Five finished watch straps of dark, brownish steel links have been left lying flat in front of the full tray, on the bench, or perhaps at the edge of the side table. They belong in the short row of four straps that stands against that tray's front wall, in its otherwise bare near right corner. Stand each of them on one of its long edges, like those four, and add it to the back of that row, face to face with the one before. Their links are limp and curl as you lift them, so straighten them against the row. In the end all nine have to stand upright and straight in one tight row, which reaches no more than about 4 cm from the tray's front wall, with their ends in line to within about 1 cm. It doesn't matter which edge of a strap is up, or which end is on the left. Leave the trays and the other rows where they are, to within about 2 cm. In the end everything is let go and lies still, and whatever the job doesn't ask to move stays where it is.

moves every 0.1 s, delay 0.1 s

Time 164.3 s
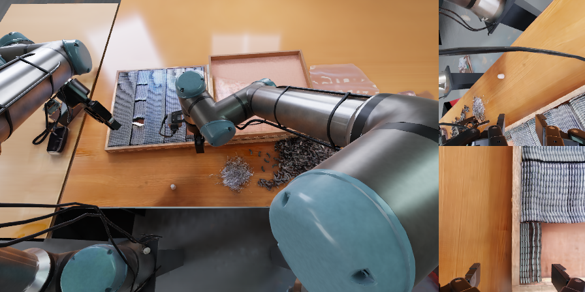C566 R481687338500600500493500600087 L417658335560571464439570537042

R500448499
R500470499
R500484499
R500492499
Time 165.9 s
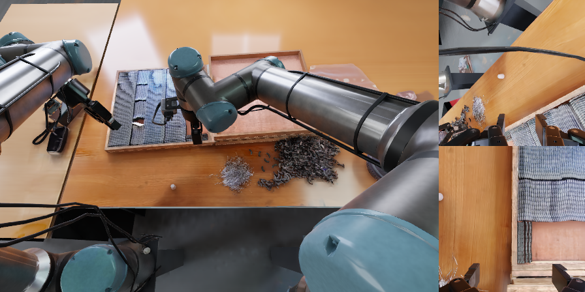C566 R481671338500600500493500600088 L417658335560571464439570537042

hold
hold
hold
hold
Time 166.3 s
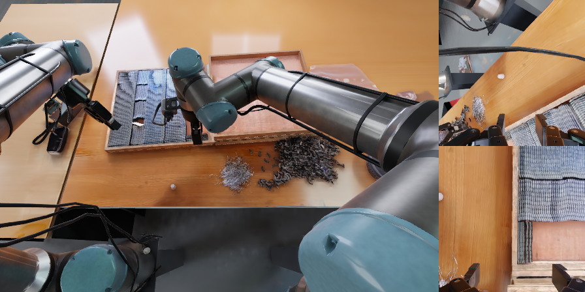C566 R481672338500600500493500600088 L417658335560571464439570537042

done
